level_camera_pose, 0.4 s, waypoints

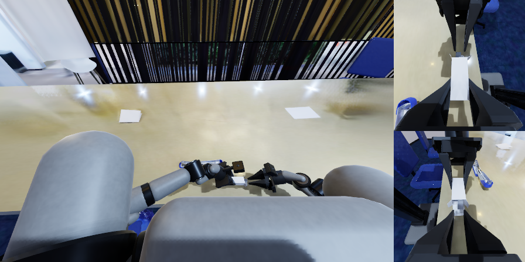R 249 604 258, -90 44 5, 5 -2 100, 19. L 165 602 260, 70 71 -1, -1 -1 -100, 31. Base. Camera 672, 0 72 69, 100 0 0
R562651314410544505505498600019 L541651315570571499499499400031 B500500500

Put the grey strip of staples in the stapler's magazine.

R562650315410543507506498600020 L541651315570571499499500400020
